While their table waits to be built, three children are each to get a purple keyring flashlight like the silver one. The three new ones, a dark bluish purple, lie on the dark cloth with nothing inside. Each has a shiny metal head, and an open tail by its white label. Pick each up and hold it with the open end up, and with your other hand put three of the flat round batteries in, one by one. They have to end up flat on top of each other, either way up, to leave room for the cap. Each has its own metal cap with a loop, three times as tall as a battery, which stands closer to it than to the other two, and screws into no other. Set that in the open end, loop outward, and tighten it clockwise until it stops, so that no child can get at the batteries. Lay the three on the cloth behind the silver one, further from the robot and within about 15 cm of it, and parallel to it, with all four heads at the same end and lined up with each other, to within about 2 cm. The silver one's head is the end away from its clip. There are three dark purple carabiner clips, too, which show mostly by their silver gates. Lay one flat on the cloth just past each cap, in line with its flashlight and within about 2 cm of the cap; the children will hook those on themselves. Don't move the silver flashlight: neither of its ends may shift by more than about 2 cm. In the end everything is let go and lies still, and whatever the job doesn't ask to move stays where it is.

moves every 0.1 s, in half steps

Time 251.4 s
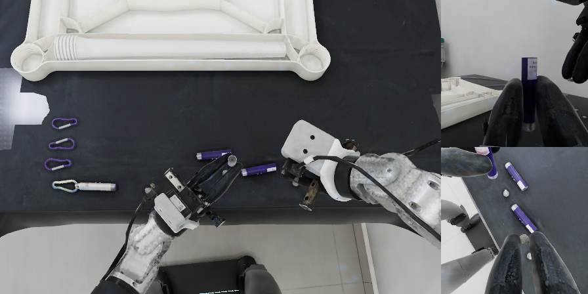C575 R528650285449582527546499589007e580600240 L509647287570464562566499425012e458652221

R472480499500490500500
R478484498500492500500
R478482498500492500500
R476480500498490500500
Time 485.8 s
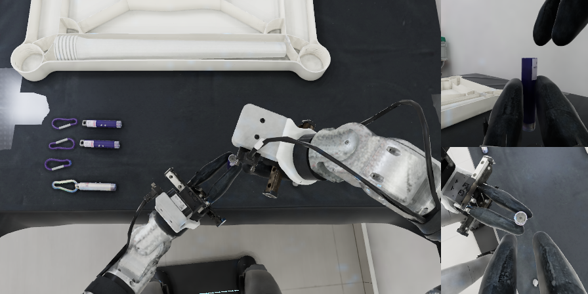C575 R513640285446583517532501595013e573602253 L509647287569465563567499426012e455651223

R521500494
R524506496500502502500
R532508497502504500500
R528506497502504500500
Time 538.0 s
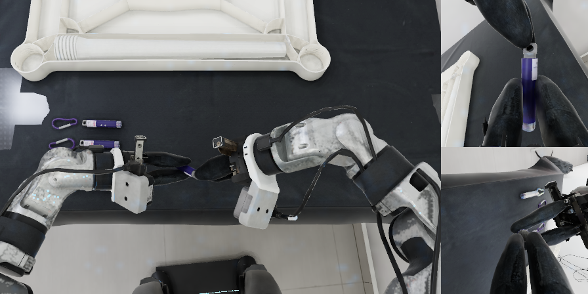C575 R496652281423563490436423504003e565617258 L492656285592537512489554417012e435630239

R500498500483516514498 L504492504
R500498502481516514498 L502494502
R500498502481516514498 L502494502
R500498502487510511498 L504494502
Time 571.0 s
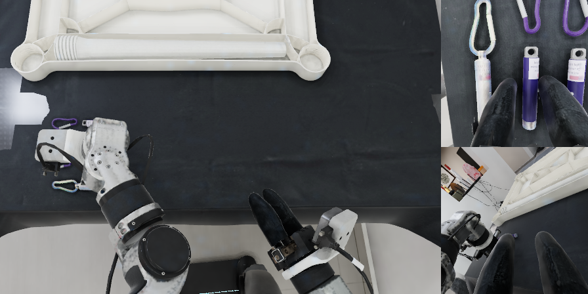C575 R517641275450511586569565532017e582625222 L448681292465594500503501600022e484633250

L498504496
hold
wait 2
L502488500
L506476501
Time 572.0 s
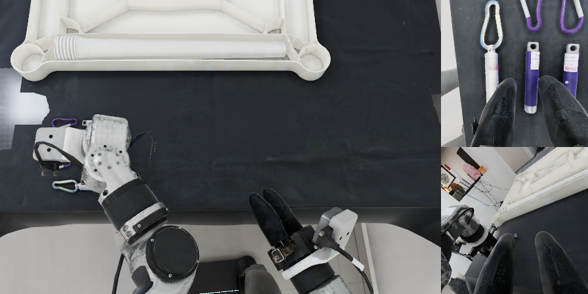C575 R517641275450511586569565532017e582625222 L449675292465594500502501600022e487631250

L508472505e517474508
L510478503498500504500
L512482501497500508500
L521472508499500510500
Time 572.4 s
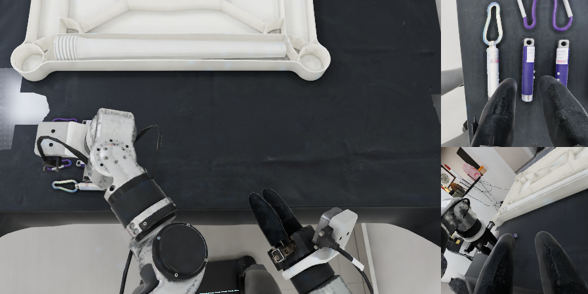C575 R517641275450511586569565532017e582625222 L451672292462593500502501600022e490628251

L523468510501502510500
L521466512501502510500
L521468512501502510500
L519468512501502512500e520474502
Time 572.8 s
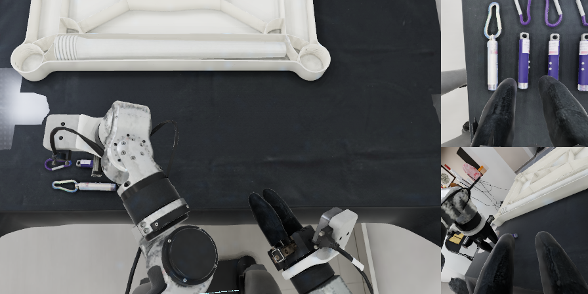C575 R517641275450511586569565532017e582625222 L454667293457590500502501600022e492626250

L523470512501502512500e522472500
L521474508499502512500
L519478508499500512500
L523472510499502512500
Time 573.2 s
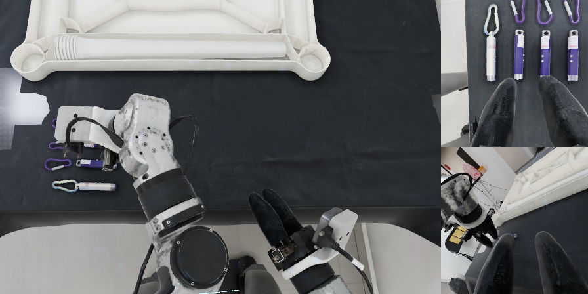C575 R517641275450511586569565532017e582625222 L458663295452587500502501600022e495622250

L523468512501502512500
L521470512501504512500
L513480509501502508500
L507486507e506484503
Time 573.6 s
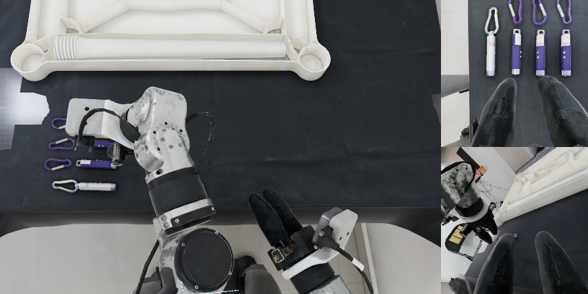C575 R517641275450511586569565532017e582625222 L460659296447585500502502600022e496621250

L503490506e506486503
L504496502
hold
L504496504
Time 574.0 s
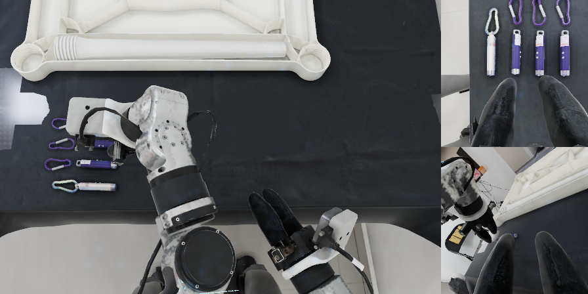C575 R517641275450511586569565532017e582625222 L460659296447585500502502600022e497620250

L504496504
L502496504
L500496502
hold
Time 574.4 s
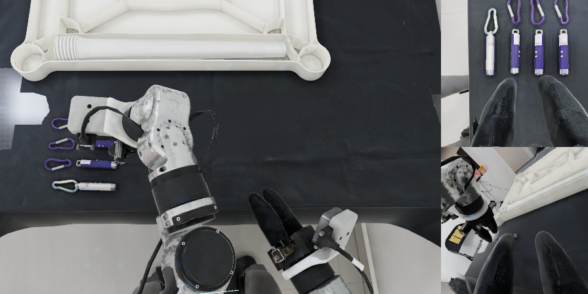C575 R517641275450511586569565532017e582625222 L461659296447585500503502600022e497619250

hold
hold
hold
hold
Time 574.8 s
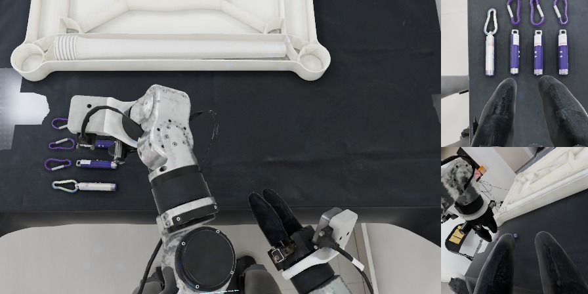C575 R517641275450511586569565532017e582625222 L461659296447585500503501600022e497619250

hold
hold
hold
hold
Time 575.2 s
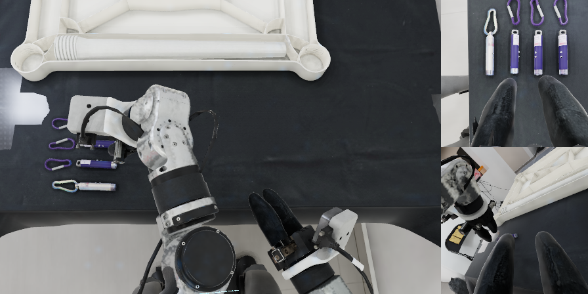C575 R517641275450511586569565532017e582625222 L461659296447585500503501600022e497619250

hold
hold
hold
hold
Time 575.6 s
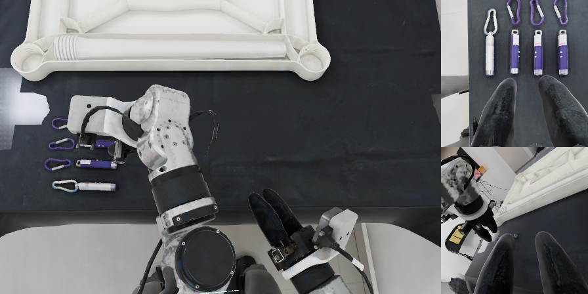C575 R517641275450511586569565532017e582625222 L461659296447585500503501600022e497619250

done
